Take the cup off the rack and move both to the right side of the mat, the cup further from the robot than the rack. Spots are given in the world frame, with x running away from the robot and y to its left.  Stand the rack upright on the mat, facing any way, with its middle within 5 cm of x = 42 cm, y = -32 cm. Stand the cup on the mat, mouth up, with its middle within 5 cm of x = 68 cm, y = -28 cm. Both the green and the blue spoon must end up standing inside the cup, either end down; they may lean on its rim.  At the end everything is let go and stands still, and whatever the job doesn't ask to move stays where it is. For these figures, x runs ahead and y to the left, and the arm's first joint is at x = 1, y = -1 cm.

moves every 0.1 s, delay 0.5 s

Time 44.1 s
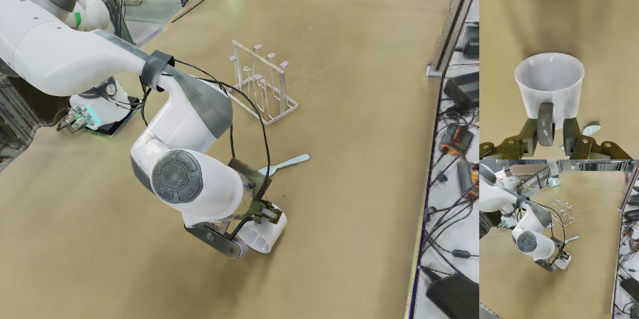C548 R494663355527587541417500556029e390566405

R499498500
R499498500
R500498500
hold
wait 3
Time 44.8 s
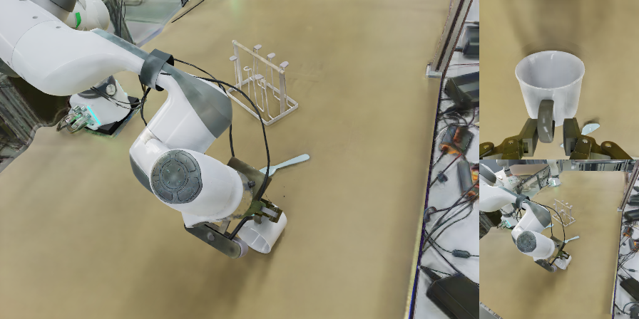C548 R493663355527587541417500556029e390566405

R500500500500500500471
R500500500500501500471
R500500500500501500472
R500500500500500500483
R500500500500500500483
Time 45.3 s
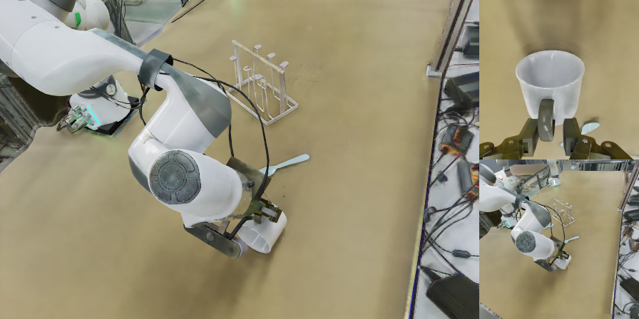C548 R493662355528587541417500556029e390566405

R500500500500500500483
hold
hold
hold
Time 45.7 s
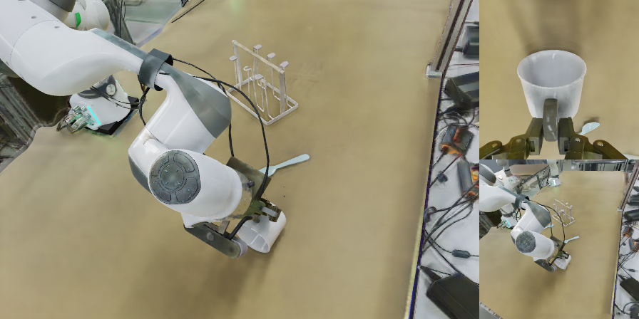C548 R493662355528587541417500556017e390566405

hold
R501492501495500503490
R502484503490500507490
R504480504483500511490
R503477504477501516490
R500481503473502519490
R496485501471502520490
R493491497470502520490
R491495494470502519490
R491499491470502518490
